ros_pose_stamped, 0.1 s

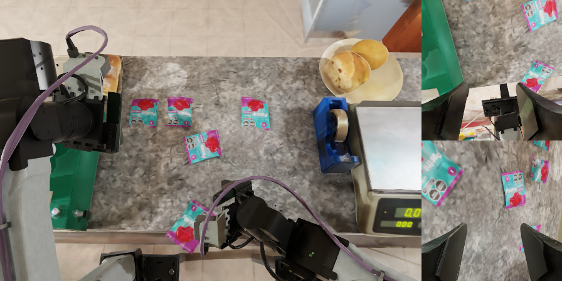R 169 11 144, 41 67 -62, 80 7 60, 70. L 260 253 315, 49 -8 -87, -16 -99 0, 63. Camera 60 40 800, 36 1 -93, 1 -100 -1
right_pose: {position: {x: 0.1686, y: 0.0106, z: 0.1443}, orientation: {x: -0.527, y: -0.730, z: -0.434, w: 0.036}}
right_gripper: {position: 0.0699}
left_pose: {position: {x: 0.2596, y: 0.2532, z: 0.3154}, orientation: {x: 0.963, y: -0.079, z: 0.258, w: 0.023}}
left_gripper: {position: 0.0634}

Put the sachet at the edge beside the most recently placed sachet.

right_pose: {position: {x: 0.1220, y: 0.0625, z: 0.1347}, orientation: {x: -0.340, y: -0.786, z: -0.515, w: 0.037}}
right_gripper: {position: 0.0700}
left_pose: {position: {x: 0.2747, y: 0.2799, z: 0.3312}, orientation: {x: 0.965, y: -0.003, z: 0.263, w: -0.009}}
left_gripper: {position: 0.0641}
